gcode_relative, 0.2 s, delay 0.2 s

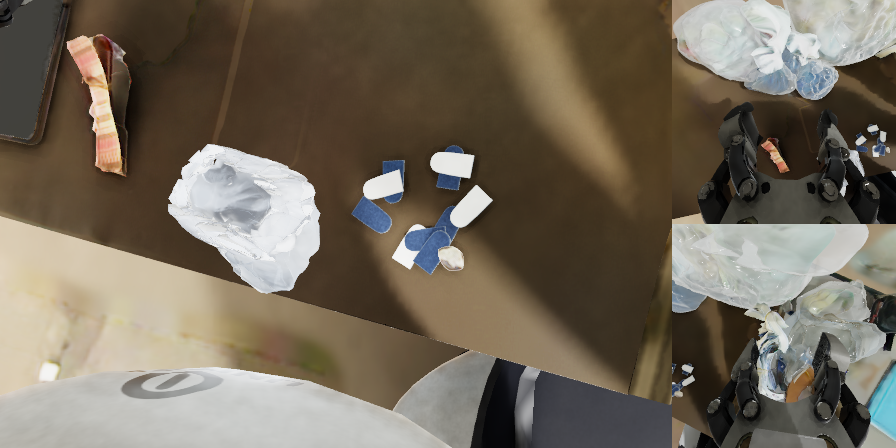R 439 -227 214, 77 13 -62, 21 -98 5, 78. L 439 340 241, 74 -32 -59, -40 -92 -1, 77. Camera 150 -203 849, 11 41 -91, 6 -91 -40

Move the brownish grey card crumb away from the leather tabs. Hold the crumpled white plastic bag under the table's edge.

T1 G91 G1 X-29.9 Y41.3 Z-18.3 A-2.3 B3.8 C6.2 S32.0
T2 G91 G1 X-26.1 Y-7.8 Z-14.7 A0.5 B1.9 C-11.8 S44.0
